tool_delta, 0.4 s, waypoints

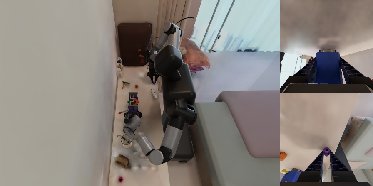R 141 1101 978, 4 97 -26, 99 0 15, 21. L -54 1084 625, -2 71 71, -100 0 -2, 76. Camera 1118, 0 79 61, 100 0 0

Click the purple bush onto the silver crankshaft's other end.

R495499486500500500479 L500500500500500500459
